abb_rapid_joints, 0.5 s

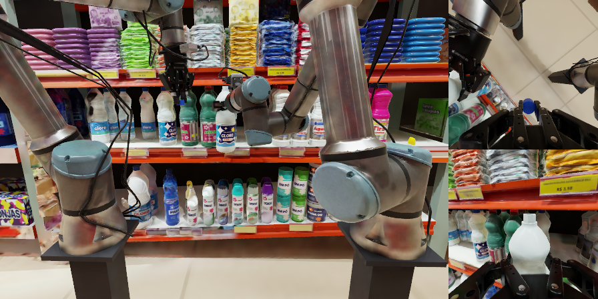R joints 123 -74 132 -223 -103 -176, 463 40 767, 91 32 -26, 33 -94 0, 65. L joints 46 -111 109 -89 -94 -95, 325 187 812, -4 -6 -100, -78 63 -1, 27. Camera -553 -1 866, 97 5 -25, 4 -100 -2
T_ROB_R: MoveAbsJ [123.3,-74.2,132.3,-222.6,-103.0,-176.2], vmax, fine, tool0;
T_ROB_R: g_MoveTo 65.1;
T_ROB_L: MoveAbsJ [45.6,-111.0,109.0,-89.2,-94.2,-95.5], vmax, fine, tool0;
T_ROB_L: g_MoveTo 26.6;

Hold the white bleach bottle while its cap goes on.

T_ROB_R: g_MoveTo 24.8;
T_ROB_L: MoveAbsJ [42.3,-101.1,96.2,-85.6,-92.5,-108.6], vmax, fine, tool0;
T_ROB_L: g_MoveTo 0.0;
